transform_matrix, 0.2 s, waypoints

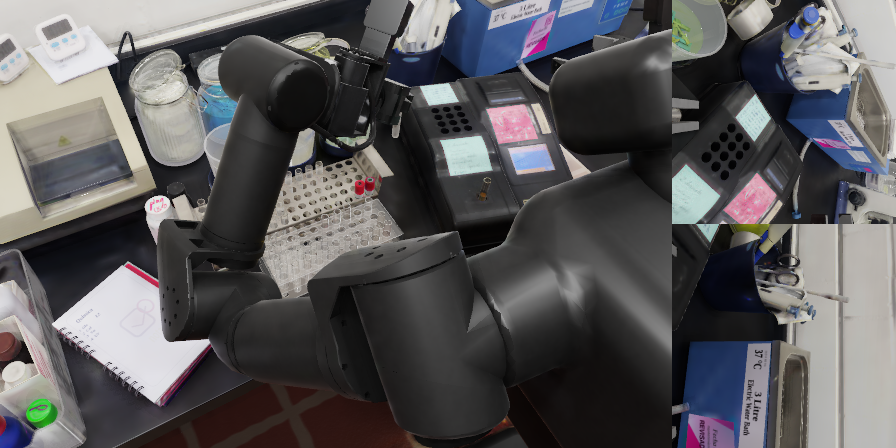R 461 -332 174, 93 24 -27, 25 -97 -1, 107. L 437 11 196, 47 -67 -57, -82 -57 -1, 11. Camera -143 362 714, 58 -25 -77, -39 -92 0
right matrix: 0.266 0.249 0.931 0.461 0.062 -0.968 0.241 -0.332 0.962 -0.006 -0.273 0.174; gripper: 0.107
left matrix: 0.324 -0.819 0.474 0.437 -0.474 -0.574 -0.667 0.011 0.818 -0.009 -0.575 0.196; gripper: 0.011

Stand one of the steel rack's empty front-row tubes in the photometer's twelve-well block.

left matrix: 0.326 -0.820 0.470 0.447 -0.476 -0.572 -0.668 -0.061 0.817 -0.005 -0.577 0.195; gripper: 0.000
